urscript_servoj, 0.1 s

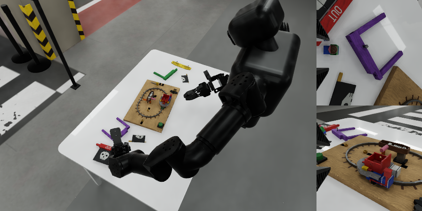R joints 30 -43 29 -128 -101 -8 -15, 308 -65 143, 72 51 -48, -34 -34 -87, 29. L joints -56 71 -94 -70 58 -1 -31, 483 403 98, 46 -47 -75, -71 -70 1, 37. Camera 49 745 1082, 31 -55 -78, -87 -50 0
servoj([0.5303, -0.7484, 0.5130, -2.2319, -1.7697, -0.1435, -0.2622]) # right
rq_move(180) # right
servoj([-0.9769, 1.2350, -1.6344, -1.2303, 1.0051, -0.0195, -0.5414]) # left
rq_move(161) # left

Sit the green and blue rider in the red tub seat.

rq_move(179) # right
servoj([-0.9684, 1.2186, -1.6348, -1.1775, 1.0022, -0.0485, -0.5718]) # left
rq_move(162) # left
